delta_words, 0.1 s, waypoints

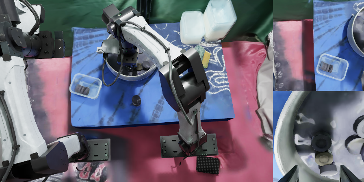R -34 767 360, 1 100 -1, 11 1 99, 46. L -266 563 311, -1 89 46, 100 -1 3, 98. Camera 869, -1 95 30, 100 1 0

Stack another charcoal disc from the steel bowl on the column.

R left 1 down 11 tipaway 0 open 1 L right 0 tipaway 0
